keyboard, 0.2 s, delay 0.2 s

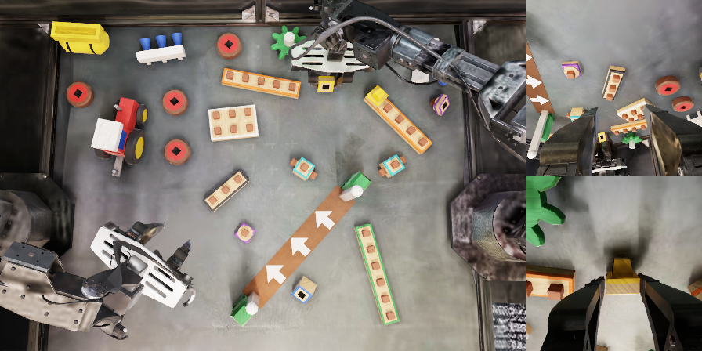R 122 839 290, -1 99 -12, 100 0 -3, 31. L -152 712 -15, 21 92 33, -84 0 54, 45. Camera 861, 0 99 12, 100 1 0

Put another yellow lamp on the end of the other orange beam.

R> a4 r26 s1 i1 q1 x31 L> a5 f1 w3 k2 q4 z6
